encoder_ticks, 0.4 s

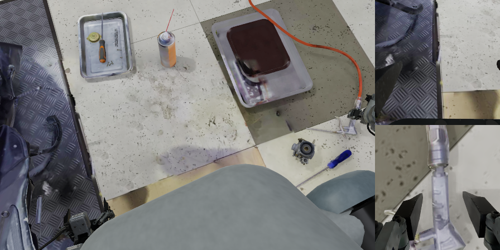R joints -68 31 3 37 95 -26 -1, 207 -773 19, 21 -23 -95, -75 -66 0, 49. L joints 116 -74 -30 -123 -11 14 -3, 295 220 233, 81 -9 -58, -12 -99 0, 101. Camera 77 1 1209, 30 -14 -94, -42 -91 0
1279,2404,2078,2469,3128,1749,2033,49,3368,1205,1708,647,1921,2204,2013,101

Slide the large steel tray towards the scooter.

1239,2374,2079,2522,3171,1759,2057,50,3368,1205,1708,647,1921,2204,2013,101
